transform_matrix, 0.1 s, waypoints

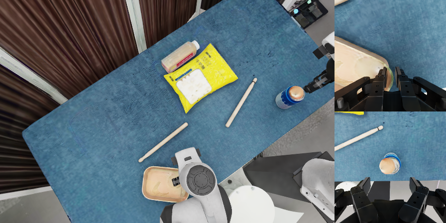R 306 -330 240, 0 0 -100, -1 -100 0, 70. L 290 150 43, 0 1 -100, -29 -96 -1, 16. Camera 362 194 1007, 17 -12 -98, -57 -82 0
right matrix: 1.000 -0.009 0.000 0.306 -0.009 -1.000 0.003 -0.330 0.000 -0.003 -1.000 0.240; gripper: 0.070
left matrix: 0.958 -0.286 0.000 0.290 -0.286 -0.958 0.006 0.150 -0.002 -0.006 -1.000 0.043; gripper: 0.016

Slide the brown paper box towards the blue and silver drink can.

right matrix: 1.000 -0.012 0.003 0.305 -0.012 -1.000 0.003 -0.330 0.002 -0.003 -1.000 0.241
left matrix: 0.991 -0.137 -0.004 0.281 -0.137 -0.991 0.005 0.064 -0.005 -0.004 -1.000 0.043
